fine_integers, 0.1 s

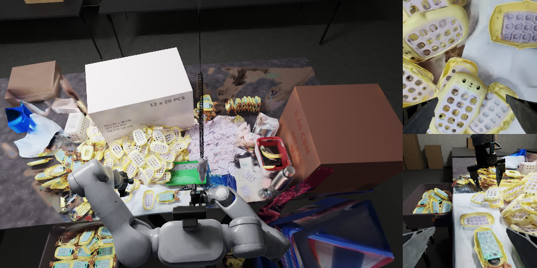R 256 74 162, 12 93 -34, 99 -12 0, 82. L 364 379 82, 21 -10 -97, -97 -14 -19, 77. Camera -126 -27 1407, 53 -3 -85, -5 -100 0
25612,7424,16197,-15625,-13830,-11015,8182,36363,37893,8181,-23029,20186,-3417,7675

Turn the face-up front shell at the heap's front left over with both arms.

25617,7428,16178,-15627,-13829,-11012,8260,37410,39356,8098,-21091,21785,-3037,7670
